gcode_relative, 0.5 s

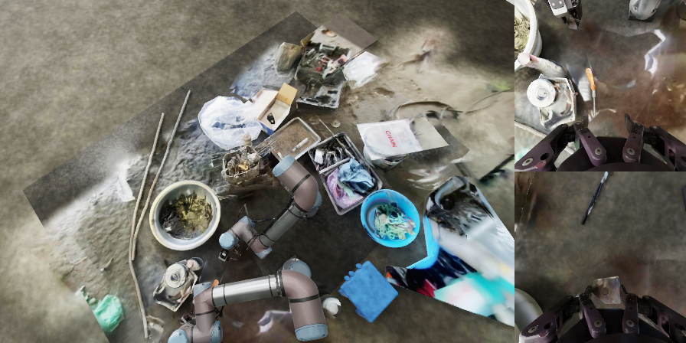R 395 143 80, 0 0 -100, -71 70 0, 61. L 446 547 273, 0 0 -100, -87 50 0, 75. Camera 227 220 1683, 8 -33 -94, -97 -23 0

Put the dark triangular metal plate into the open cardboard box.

T1 G91 G1 X-1.8 Y-35.9 Z62.3 A0.0 B0.0 C-2.2 S51.0
T2 G91 G1 X0.0 Y0.0 Z0.0 A0.0 B0.0 C0.0 S75.0
